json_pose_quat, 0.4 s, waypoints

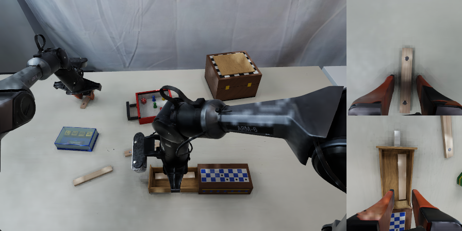R 226 -35 79, 17 0 -99, 99 -2 17, 23. L 572 288 18, 33 -5 -94, -12 -99 1, 34. Camera -75 -37 592, 68 0 -73, -3 -100 -3
{"right": {"position": [0.226, -0.035, 0.079], "rotation": [0.058, 0.712, 0.697, 0.062], "gripper": 0.023}, "left": {"position": [0.572, 0.288, 0.018], "rotation": [0.016, 0.984, -0.060, 0.168], "gripper": 0.034}}

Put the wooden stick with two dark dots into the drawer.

{"right": {"position": [0.229, -0.035, 0.093], "rotation": [0.058, 0.714, 0.695, 0.065]}, "left": {"position": [0.574, 0.288, 0.014], "rotation": [0.016, 0.983, -0.062, 0.170]}}
